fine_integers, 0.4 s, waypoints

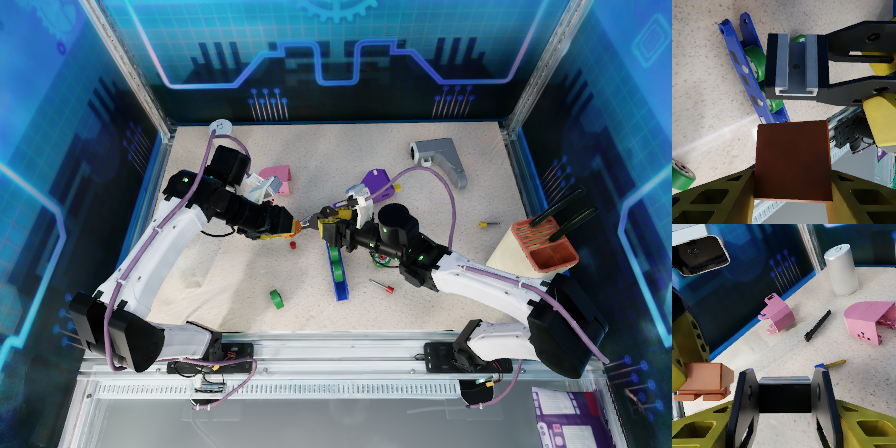R 255 20 234, 51 83 -22, 73 -56 -40, 40. L 222 112 241, 4 -65 -76, -17 -75 64, 34. Camera -164 -8 951, 49 1 -87, 0 -100 -2
25501,1972,23432,-18812,-5769,-11758,3979,22226,11187,24086,24303,-1878,1264,3436

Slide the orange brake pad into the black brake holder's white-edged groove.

25503,1975,23443,-18815,-5745,-11778,2693,22603,11012,24159,24265,-1955,1516,2214
